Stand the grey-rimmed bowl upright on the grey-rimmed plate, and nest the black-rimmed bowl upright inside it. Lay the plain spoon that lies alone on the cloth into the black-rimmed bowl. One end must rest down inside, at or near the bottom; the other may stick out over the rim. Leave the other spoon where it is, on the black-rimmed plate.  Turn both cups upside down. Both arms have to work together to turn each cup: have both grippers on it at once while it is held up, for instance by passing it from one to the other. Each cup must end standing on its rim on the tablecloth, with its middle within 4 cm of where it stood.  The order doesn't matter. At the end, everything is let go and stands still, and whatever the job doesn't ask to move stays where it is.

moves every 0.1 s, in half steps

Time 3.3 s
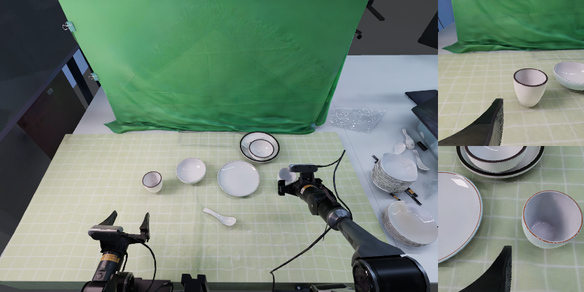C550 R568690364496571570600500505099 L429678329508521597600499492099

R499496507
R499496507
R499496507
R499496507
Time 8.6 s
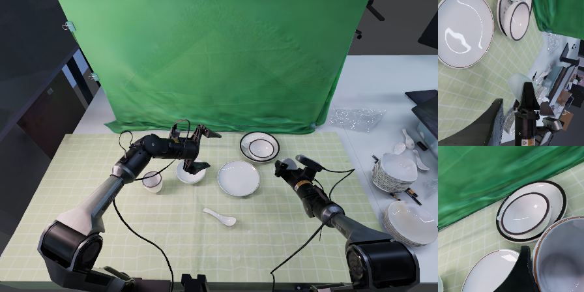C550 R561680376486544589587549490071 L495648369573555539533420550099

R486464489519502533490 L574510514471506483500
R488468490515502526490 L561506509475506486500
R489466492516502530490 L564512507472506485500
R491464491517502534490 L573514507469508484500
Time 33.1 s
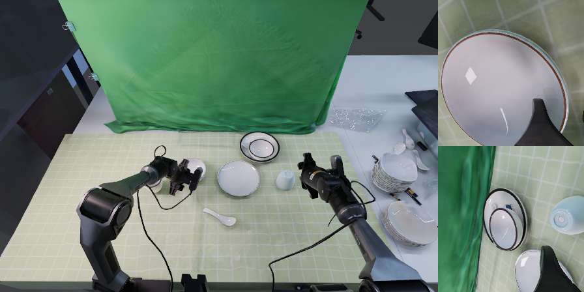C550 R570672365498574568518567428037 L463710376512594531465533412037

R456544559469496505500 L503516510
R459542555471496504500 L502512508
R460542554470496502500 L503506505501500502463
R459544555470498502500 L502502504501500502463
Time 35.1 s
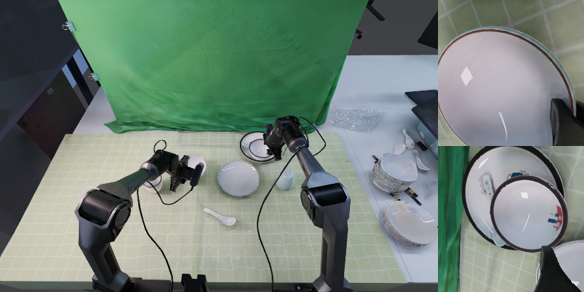C550 R549685400493594534518535408037 L465703376511595528466530411006

R500518487492500497500 L520454512508502498495
R500518487492500497500 L517454511507500496495
R500518487492500497500 L517456511507500496495
R501518488492500497500 L517456511509500495495
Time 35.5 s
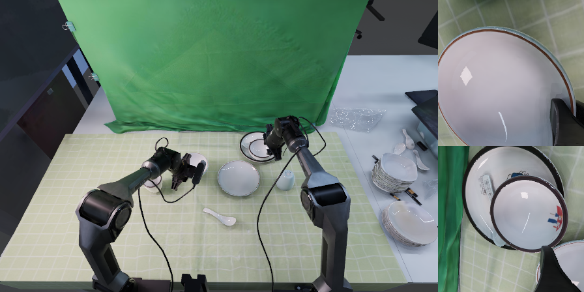C550 R549685400493594534518535408037 L466701376511595528466530411006

R501518488492500497500 L514460511510502497495
R501518488492500497500 L510464511508502498495
R501518488492500497500 L508466512508502498495
R501518488492500497500 L508468512508500498495
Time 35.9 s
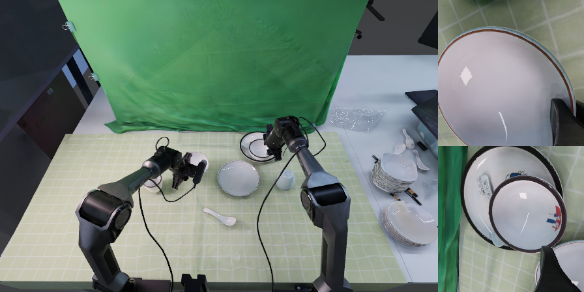C550 R549685399493594534518534408037 L467700376511595528466530411006

R502514490493500499500 L508470512507500496495
R504510494 L508472512507500496495
R503504496 L508472512507502496495
L507472510508502498495
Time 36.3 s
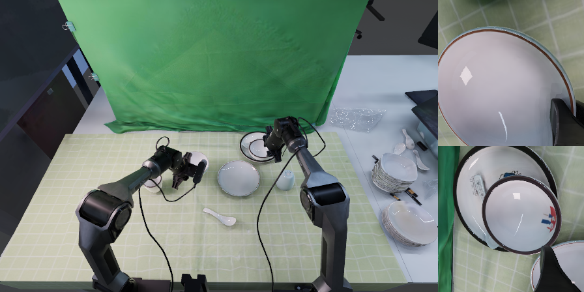C550 R549687398494595531518532407037 L467699376511595528466530411006

L507472510508502498495
L507472510507502496495
L507472510507502496495
L507472510507502496495
L507472510507502496495
L507472510507500496495
L507472510507500496495
L507472510507500496495
L507472510507500496495
L507472510507500496495
L507476510507500496495
L505484506505502497495
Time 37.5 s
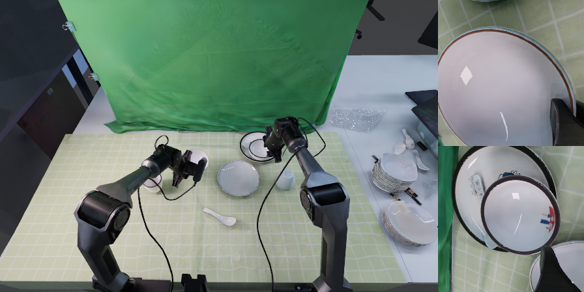C550 R549687398494595531519531407037 L468697377512595530466533412006

L502492504
L502496504
L504496503
L504496503
L504496503
L504496503
R499522507497500499500 L532498497
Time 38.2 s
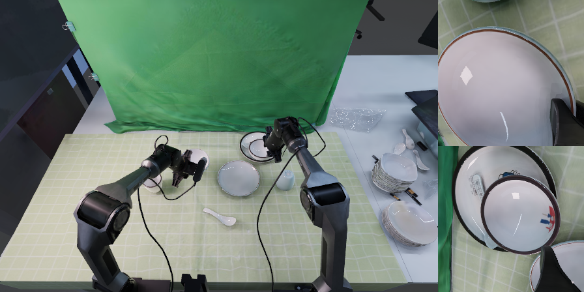C550 R549687398494595530519531407037 L468696377512594531466533412006

R497544513495500498500 L562502493499502498495
R497558515492500497500 L580506490497504499495
R496554518495500498500 L584514488
R497544520496500497500 L580518486
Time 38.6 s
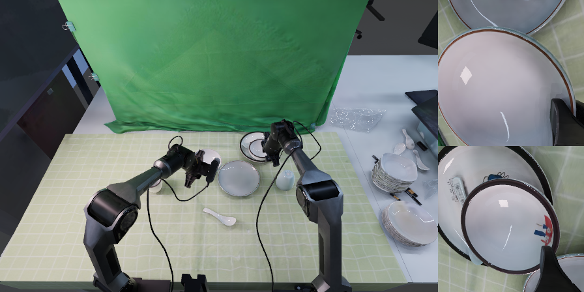C550 R549697399495597524519524405037 L482696376515594531464534413006

R498536521497500499500 L581516487496500502495
R498530521 L581514487
R499526516499500498500 L582514489496498502495
R497522513 L578514489
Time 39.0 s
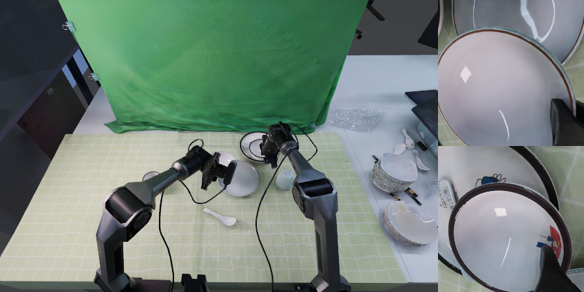C550 R549704400496598521519521404037 L496697374515594530464533413006

R497514513499500498500 L578516489496496502495
R497510513 L578518489
R499504512 L561516491
R501500506502500499463 L548534493499496503495
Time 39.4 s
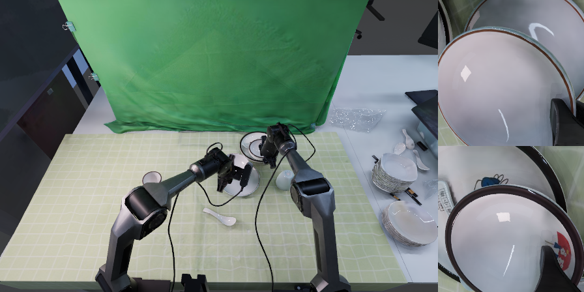C550 R548706402496598521519521404030 L509698372516594529465533412006

R501496506502500499463 L538550496
R501494506502500499478 L524560499
R501494506502500499493 L514562502
R500496504502500499493 L505548506
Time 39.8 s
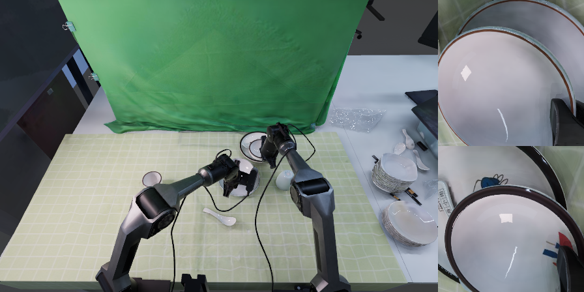C550 R548706402496598520519521404009 L514706371514595529466532411006

R500496504504500498493 L500540504
R500480504506500499493 L496530502501500502523
R502464504507500501493 L496520502501500502523
R502442504510500502493 L496518500499500503516
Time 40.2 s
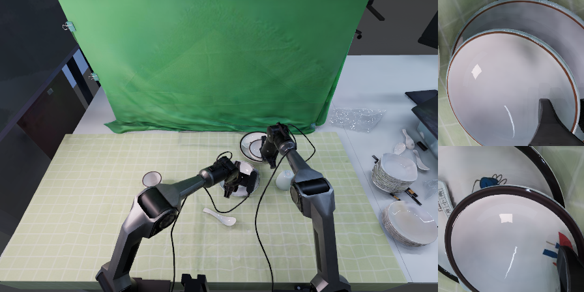C550 R548706401496598520519520404009 L515708372516594530467534412027

R502420504515500503493 L492520497
R499396507520500503493 L489520497
R498380510524500503493 L489520497
R498404510520500503493 L489520497
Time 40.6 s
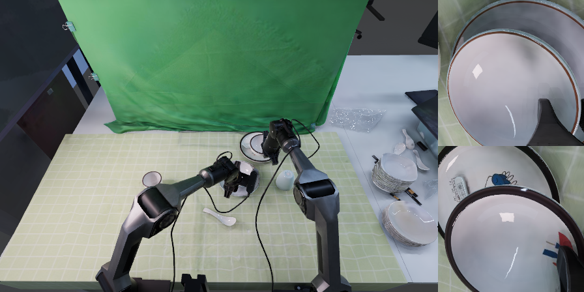C550 R548695401495597524519525405009 L515708372516594530467534412027

R499430512517500503493 L486498491496498505500
R499454512513502503493 L484474486496498505500
R499464512510502502493 L472450481495494503500
R499466512510502502493 L462434479496490497500
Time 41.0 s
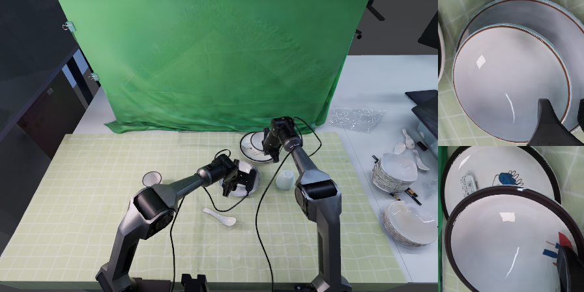C550 R548692400495596526519526405009 L513702371516594530468534412027

R499466512510502502493 L462442479496488497500
R500468513512502501493 L444470479494478492540
R500468513512502501493 L423496481491468487540
R498468514512502501493 L411510485493460481540
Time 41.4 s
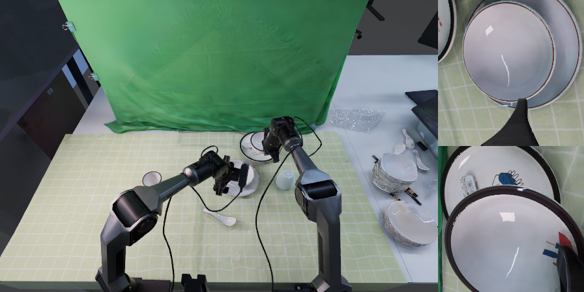C550 R548692400495597526519526405009 L504694368518593532480535408068

R498468514512502501493 L416508489495456478536
R500468513510502502493 L421506491497456477524
R500468513510502502493 L423506490496456475508
R500468513512502501493 L421506491496456475500
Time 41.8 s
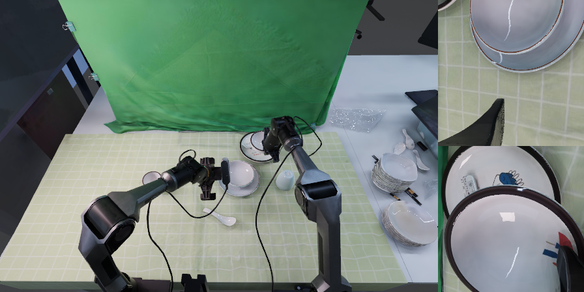C550 R548692400495596526519526405009 L491693367522591536507536407098

R500470513512502501493 L423506490497454477500
R500470513510502502493 L423504490497454477500
R500470513510502502493 L425504489497454477500
R500470513512502501493 L426506491497456477500
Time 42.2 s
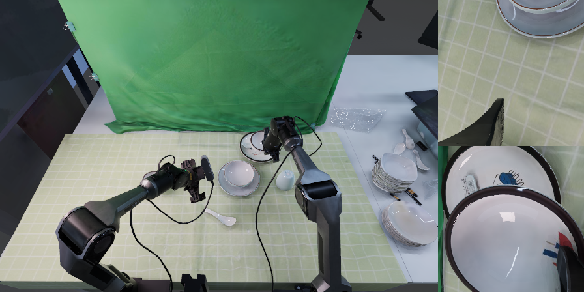C550 R548692400495596526519526405009 L478692365524587542535533412098

R500470513510502502493 L426506491498456479500
R498470514510502502493 L427506490500456478500
R500470513510502502493 L427506490500456478500
R499472512510502502493 L427506490500456478500
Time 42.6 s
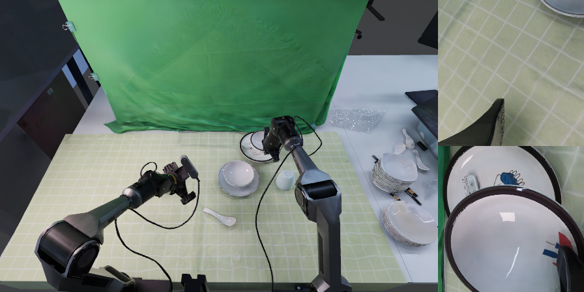C550 R548691401495596526519527406009 L468691364524584548555529422098

R499474512510502502493 L428506492500456478500
R499474512510502502493 L430506491502454477500
R499474512510502502493 L430506491502454477500
R499474512510502502493 L430506491502454477500
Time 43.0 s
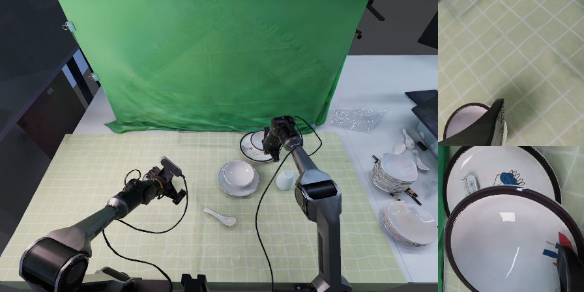C550 R548691401495596526519527406009 L456691363521580556576522439098

R499474512510502502493 L430506491502456479500
R499474512510500502493 L432504490502456479500
R498478510509500500493 L432504490503456476500
R499484507507500501493 L453508492501470484500
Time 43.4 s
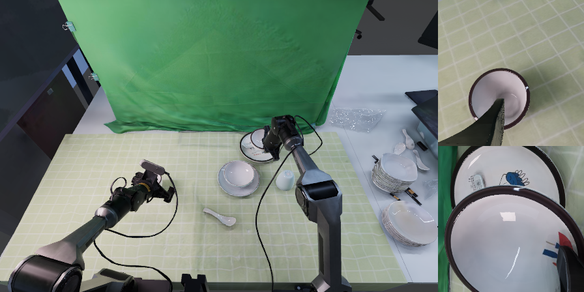C550 R548689401494596529519529406009 L444689362516576564592512463098

R501488506 L458508492502474486500
R502492504 L460508491503474487500
R502494504 L457508491503472487500
R502494504 L471510492502480490500
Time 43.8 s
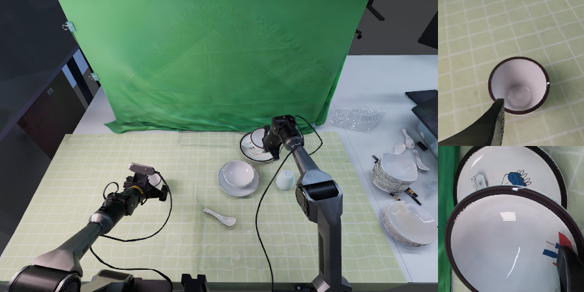C550 R548689402494595529519530407009 L439689361513573567597507475098

R502492504 L474510493501484493500
R502494504 L477508494499486494500
R502494504 L475508495499486494500
R502492504 L477510494499486494500
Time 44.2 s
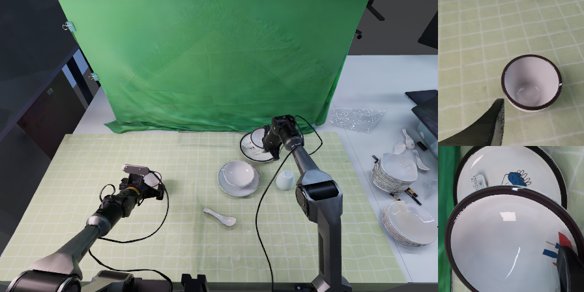C550 R548689402494595529519530407009 L435688361510571569598504482098

R502492504 L478512493499486494500
R502494504 L480510492501486493500
R502494504 L480510492501488493500
R502494504 L486510494499494498500
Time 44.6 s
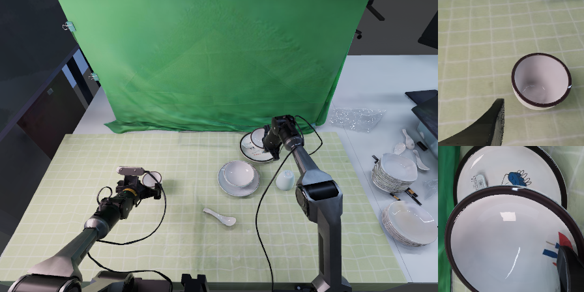C550 R548689402494595529519530407009 L432688361507570571600500490098

R502494504 L491510496
R502494504 L495512496
R501494502 L495512496
R501494502 L497512495
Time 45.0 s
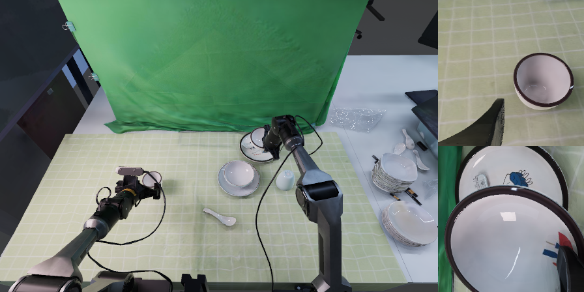C550 R548689402494595530519531407009 L431688361507570571600500490098

R501496502 L497512495
L497512495
L497512495
L497512495
L497512495
L498510496
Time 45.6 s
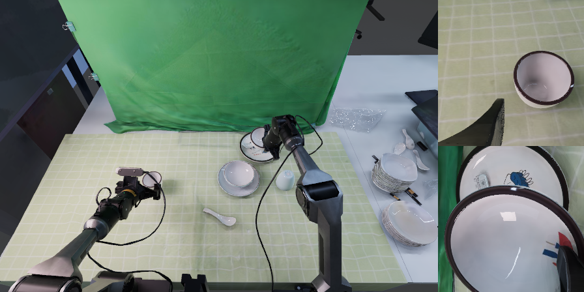C550 R548688402494595530519531407009 L431689360507570571600499491098

L496506497
L497504499
L497504499
L500504500
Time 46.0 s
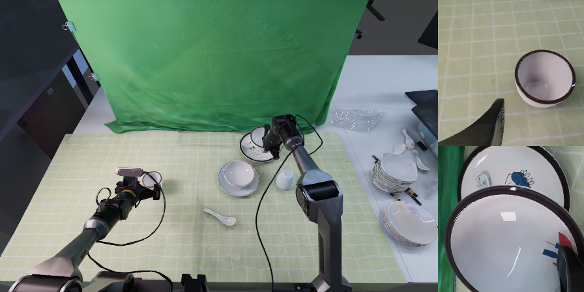C550 R548688402494595531519531407009 L431689360507570571600500491098

L500504500
L500504500
L500504500
L500504500
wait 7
R483506475497494499493 L501516515
R464508451495488498493 L503534532502498499500
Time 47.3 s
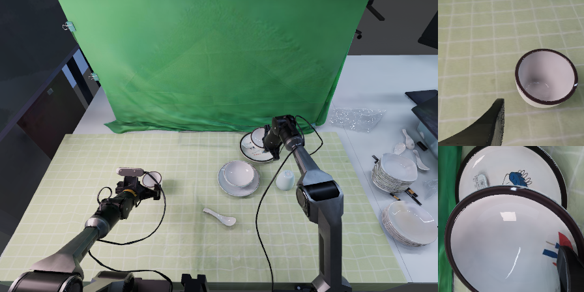C550 R548689400494595529519530407009 L431691362506571570600500491098

R454510441495484498493 L502540539
R441508438496478497493 L503536541
R439506437499476498493 L505534540
R443506437499478498493 L505530540
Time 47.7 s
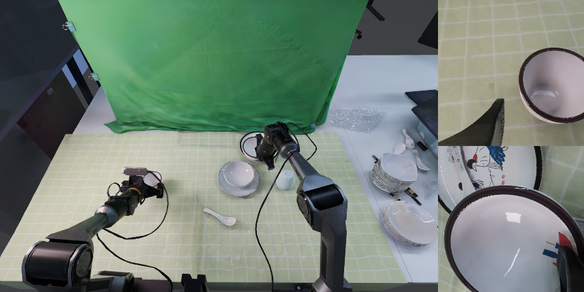C550 R539690389492597525529526408009 L431699367506572570600500492098

R445506436498476496493 L505522540
R444508434498476496493 L505516540
R449508441498476496493 L506512538
R451524444498478496493 L507512535
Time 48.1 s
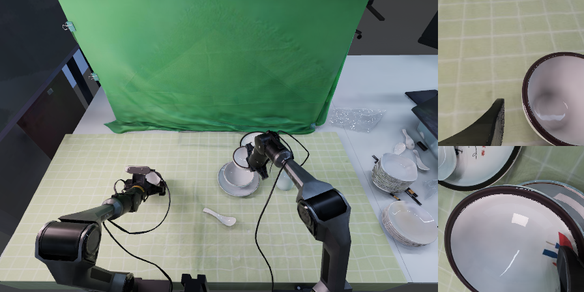C550 R531691380491597522539523411009 L431704371506572570600499493098

R454538445498478496493 L506510533
R470532464499484498493 L506504524
R484542481502490499493 L506500520
R493550495503494501493 L505498518
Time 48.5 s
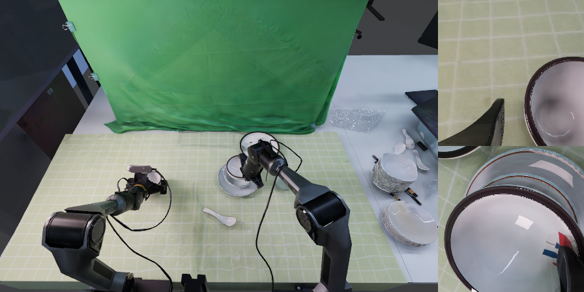C550 R526697373491598520547522414009 L431707375505571570600499493098

R495554498 L506494515504500498460
R495556498 L505492513504500498460
R495550498 L505490511504500498460
R496542497 L505490509504500498460
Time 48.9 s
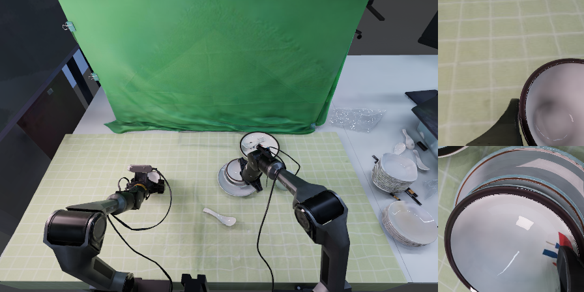C550 R526703373490597521547523415009 L431707375506571570600499493074

R496528497499496498514 L505490509504502498460
R497520495499496498512 L505490509504502498460
R498518492497498499508 L505490509
R503520487494498496500 L505492509
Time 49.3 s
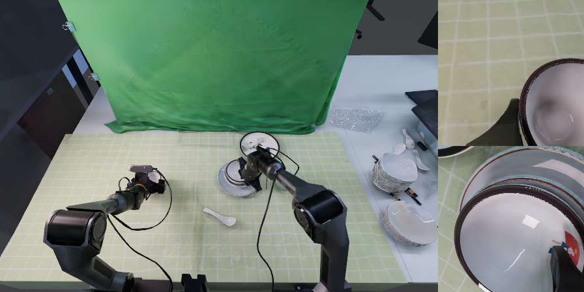C550 R525704374489597523547526416019 L432707375507571570600499492074

R503520487494498496500 L503492510
R502520486494498496500 L502492508
R503520487494498496500 L501464506
R503520487494498496500 L503436505
